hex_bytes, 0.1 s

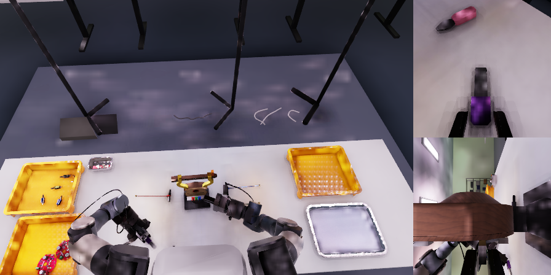R -16 1205 459, -94 0 35, 0 100 0, 8. L -314 1299 286, 50 75 -44, -67 1 -74, 22. Camera 1317, -1 82 57, 100 1 0

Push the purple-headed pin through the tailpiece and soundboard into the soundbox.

800800800800800800FFF800800800800800800FFF
